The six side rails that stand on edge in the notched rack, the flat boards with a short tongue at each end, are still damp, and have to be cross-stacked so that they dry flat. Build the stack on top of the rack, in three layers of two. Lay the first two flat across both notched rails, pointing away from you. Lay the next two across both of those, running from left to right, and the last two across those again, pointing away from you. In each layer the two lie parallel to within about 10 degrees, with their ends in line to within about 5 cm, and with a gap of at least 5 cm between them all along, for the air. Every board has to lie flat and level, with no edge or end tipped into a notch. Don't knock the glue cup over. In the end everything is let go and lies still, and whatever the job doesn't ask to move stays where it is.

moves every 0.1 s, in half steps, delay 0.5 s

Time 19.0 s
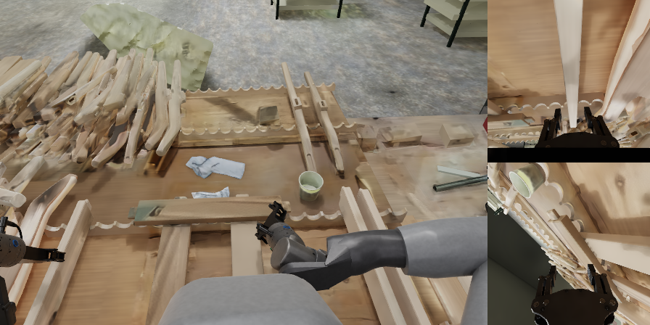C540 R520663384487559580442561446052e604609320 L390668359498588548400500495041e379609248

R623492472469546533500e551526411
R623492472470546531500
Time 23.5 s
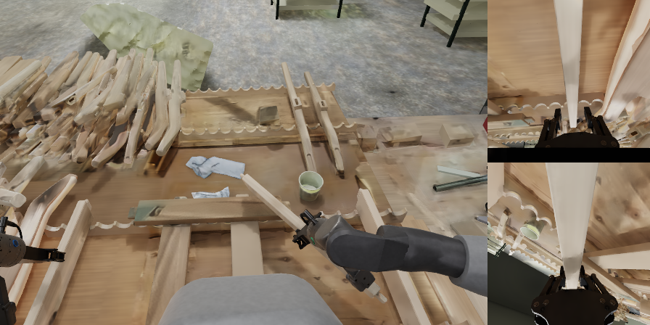C540 R528661376490569572438552441021e611613315 L390668359498588548400500495041e379609248

R390502458547450480490
R399500446544450483490
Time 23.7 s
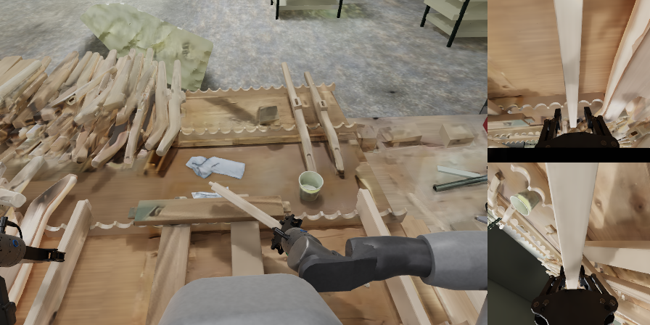C540 R518662375486563577451563440021e604614321 L390668359498588548400500495041e379609248

R426524448533460488490
R449544456527468492490e444502512
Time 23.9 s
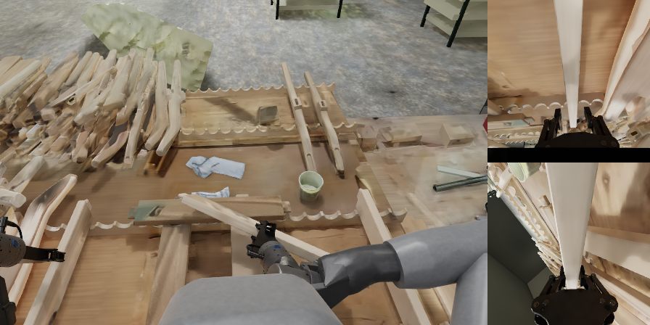C540 R501665373476550584472579445021e592615329 L390668359498588548400500495041e379609248

R477548478515484495490e462510508
R491534494505494498490
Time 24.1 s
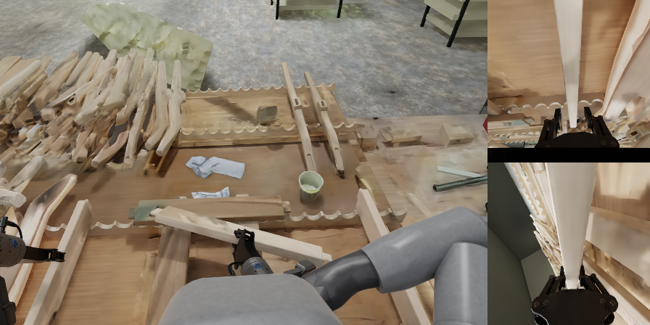C540 R489665369464537586487589456021e584614332 L390668359498588548400500495041e379609248

R496508505
R497496503
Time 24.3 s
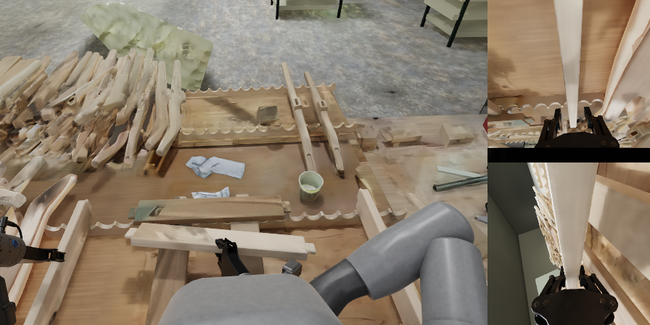C540 R481667363452528583498594466021e578614334 L390668359498588548400500495041e379609248

R495492502
R495492502
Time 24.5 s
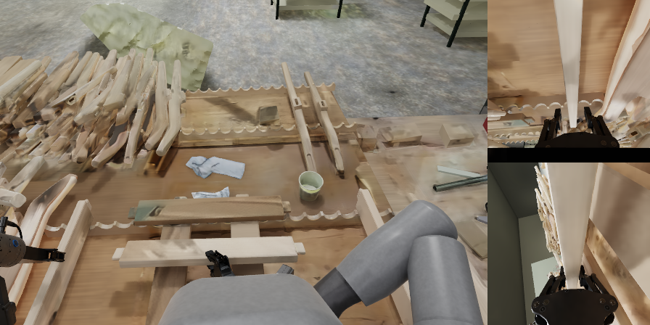C540 R479672361448526581501595470021e574614334 L390668359498588548400500495041e379609248

R495490502
R497490501
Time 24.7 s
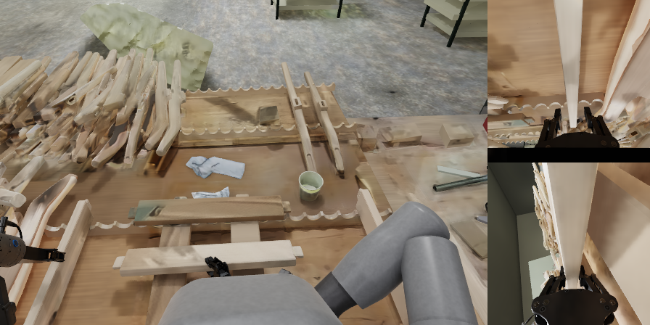C540 R478675360447526581503596471021e572615335 L390668359498588548400500495041e379609248

R497492501
R497492501
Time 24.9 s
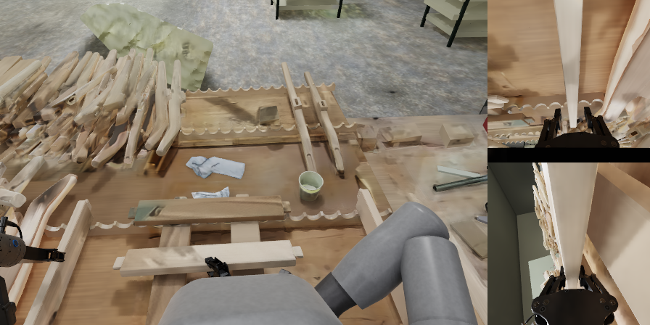C540 R478675360447526581502596471021e572615335 L390668359498588548400500495041e379609248

R497494501
R497494501
R499496502
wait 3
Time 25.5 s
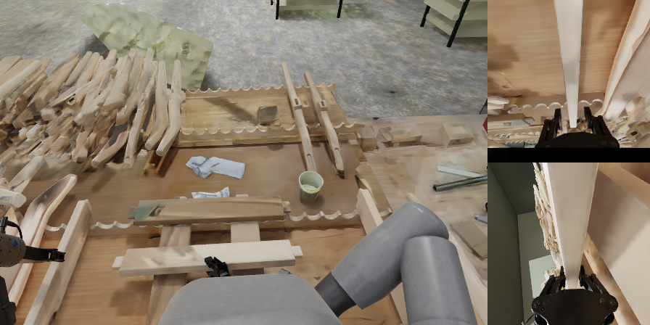C540 R478675360447525581502596472021e572615335 L390668359498588548400500495041e379609248

hold
R500506500500500500516
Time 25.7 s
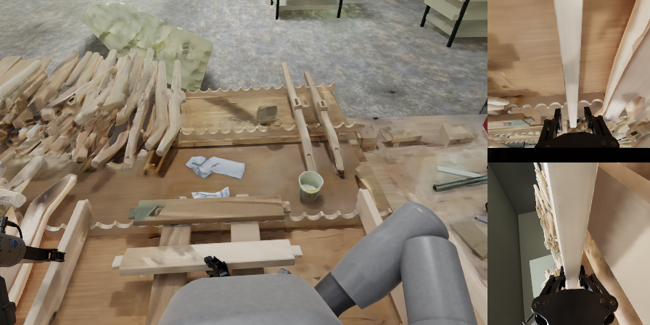C540 R478675361447525581502596472021e572615335 L390668359498588548400500495041e379609248

R500510500500500500516
R501514498500500500529
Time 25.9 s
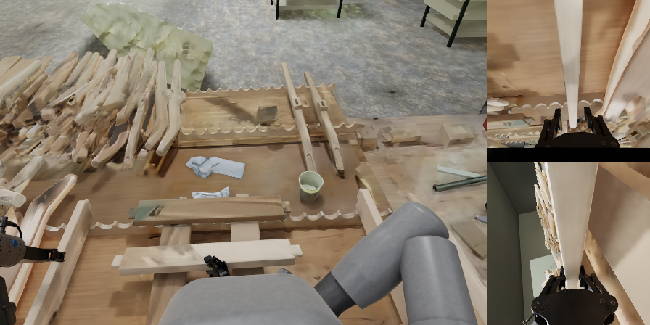C540 R478674361447525581502596472021e572615335 L390668359498588548400500495041e379609248

R502516496498500499518
R503516497498500499530
R503514497498500499522e506520500
R500512485493494497513e514504497
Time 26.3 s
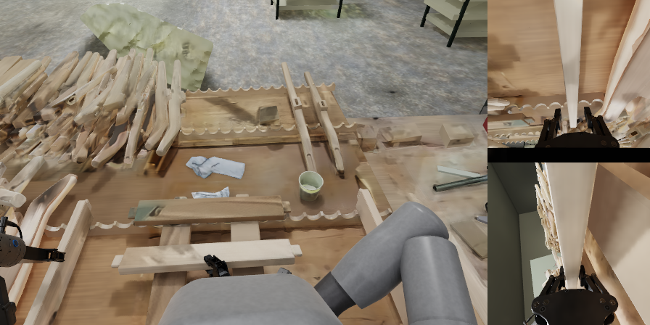C540 R478674361447524581502596473034e572616335 L390668359498588548400500495041e379609248

R498512473486490497500
R493506454476482497500
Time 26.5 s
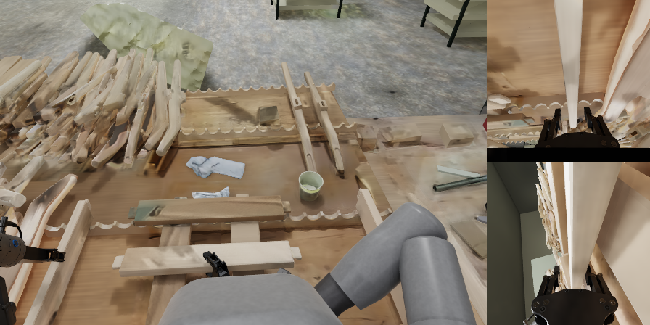C540 R477675361446523581501596473050e572616335 L390668359498588548400500495041e379609248

R489504442467478497500
R489494463457502500500
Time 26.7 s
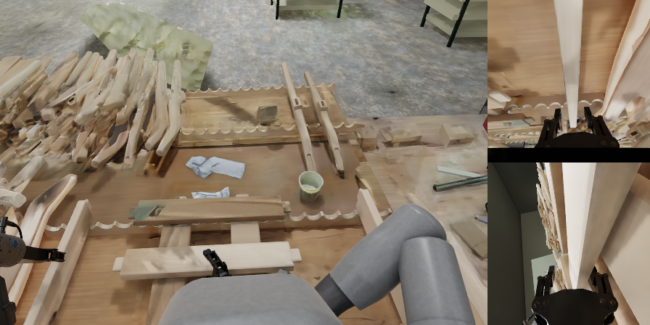C540 R477675361446523581501597474064e572617335 L390668359498588548400500495041e379609248

R488490487448526501500
R499484497444534505493
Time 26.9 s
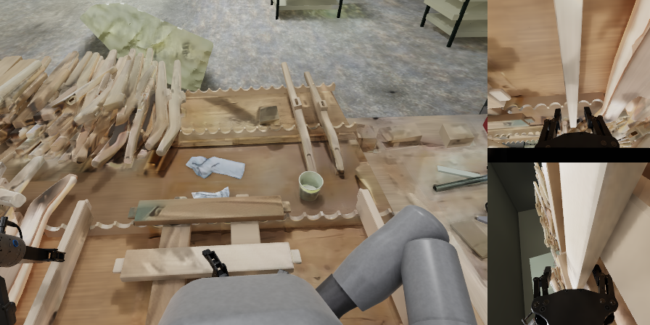C540 R477676359443526578503595470071e574615335 L390668359498588548400500495041e379609248

R517484505445536508493
R551482512447538509491
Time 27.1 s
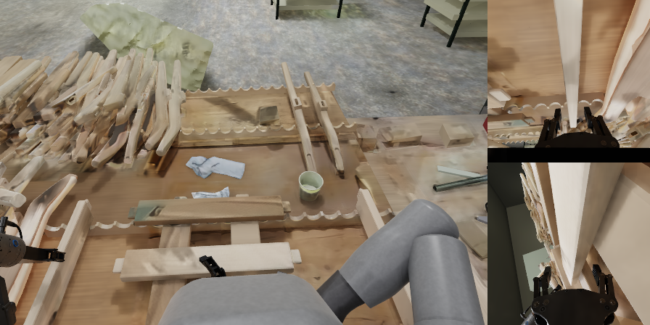C540 R475677352437536569507591459071e576611334 L390668359498588548400500495041e379609248

R576480516446538511495e580480468
R604480520451536515493e612482448
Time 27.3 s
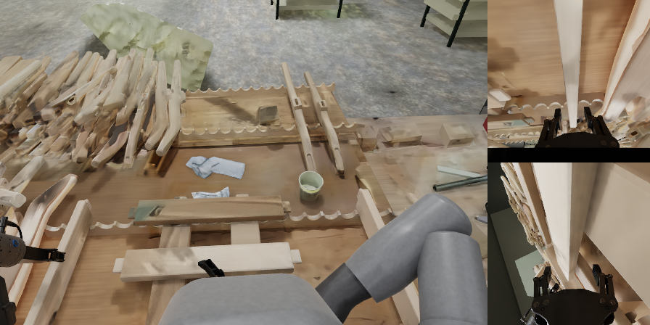C540 R475676351442546568504584447071e578609333 L390668359498588548400500495041e379609248

R619476525456536519495
R628484519460536518493
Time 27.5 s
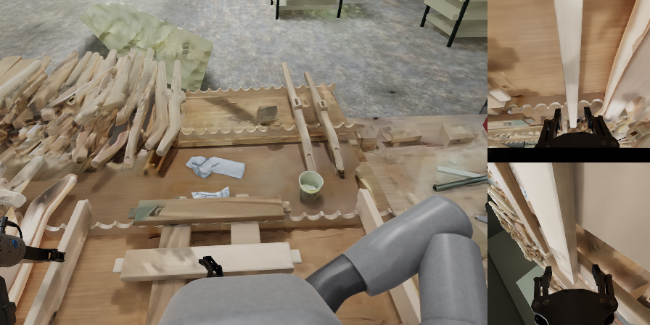C540 R476675351450558564495572431068e579610333 L390668359498588548400500495041e379609248

R630484520465536518495
R629492518471538518493
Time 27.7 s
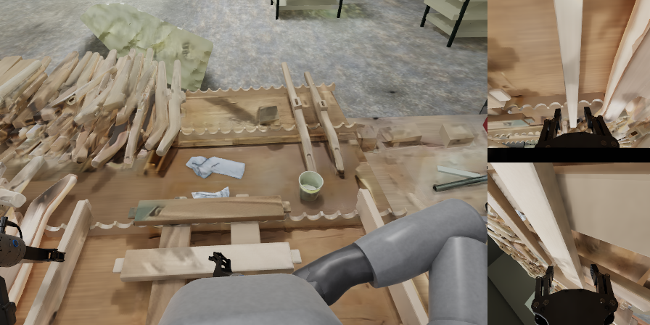C540 R484673352458572555479552417062e588609329 L390668359498588548400500495041e379609248

R629492522475540518500
R627498517480540518494
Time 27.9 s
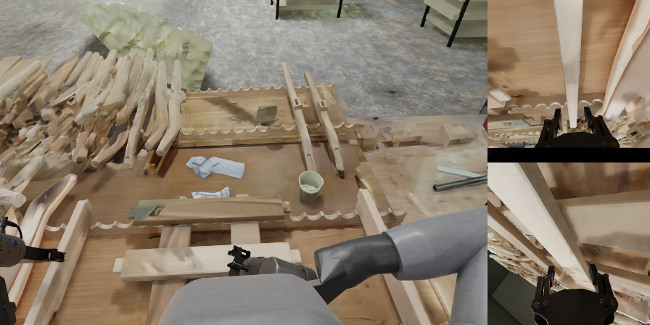C540 R493671355459576551469541414059e597608325 L390668359498588548400500495041e379609248

R628498519484544517500e558538398
R627502517487548516493e545536406
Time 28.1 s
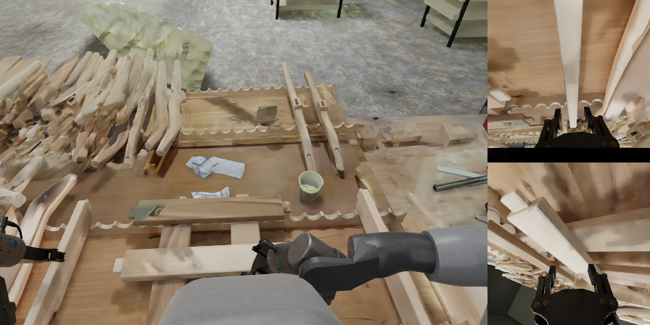C540 R506669357460580545455527414055e610609316 L390668359498588548400500495041e379609248

R629504518488550513495
R628500515490550509495
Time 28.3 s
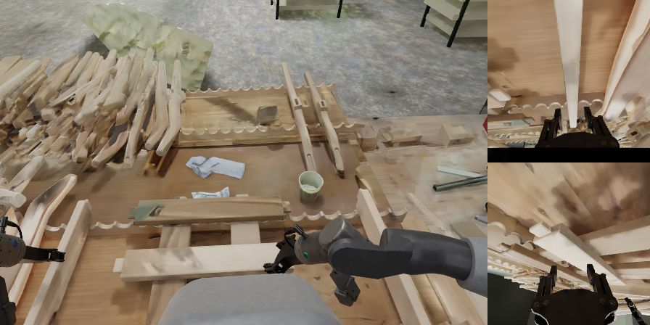C540 R519667360461581544442516420051e619611306 L390668359498588548400500495041e379609248

R626492514491550505500
R624486513490548503500
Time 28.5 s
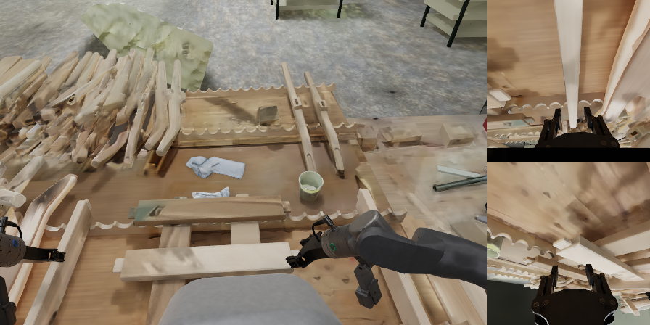C540 R536666363464581546427506432047e627615293 L390668359498588548400500495041e379609248

R625484512487546499500
R613496509489540495500
